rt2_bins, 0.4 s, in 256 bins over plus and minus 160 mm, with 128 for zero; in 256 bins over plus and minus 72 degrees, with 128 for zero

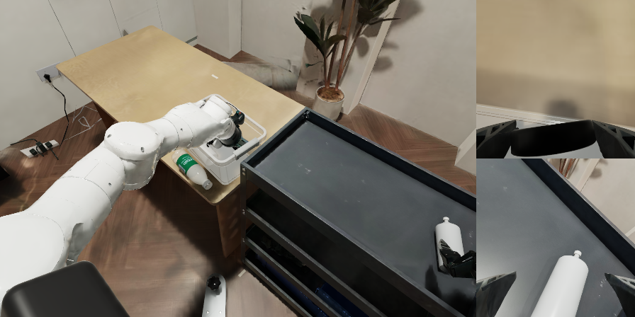R 646 -230 207, 66 44 -61, 72 -61 33, 74. L 616 441 33, 46 3 -89, 6 -100 -1, 58. Camera 113 -67 816, 45 46 -77, 70 -71 -1

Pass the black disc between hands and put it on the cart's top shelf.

0 128 127 128 128 128 128 2 126 129 136 128 128 128 107
